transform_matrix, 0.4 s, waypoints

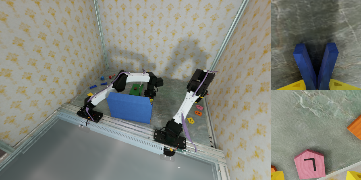R 391 -495 60, -1 -9 -100, 86 -51 4, 56. L 303 -100 16, -3 -1 -100, 10 -100 1, 16. Camera -395 -209 710, 73 25 -64, 32 -95 0
right matrix: 0.510 0.860 -0.012 0.391 0.856 -0.509 -0.089 -0.495 -0.083 0.035 -0.996 0.060; gripper: 0.056
left matrix: 0.995 0.098 -0.033 0.303 0.097 -0.995 -0.012 -0.100 -0.034 0.009 -0.999 0.016; gripper: 0.016

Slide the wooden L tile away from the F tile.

right matrix: 0.439 0.893 -0.099 0.377 0.876 -0.450 -0.175 -0.514 -0.201 -0.010 -0.980 0.068
left matrix: 0.998 0.063 -0.011 0.302 0.063 -0.998 0.007 -0.100 -0.010 -0.007 -1.000 0.018; gripper: 0.012
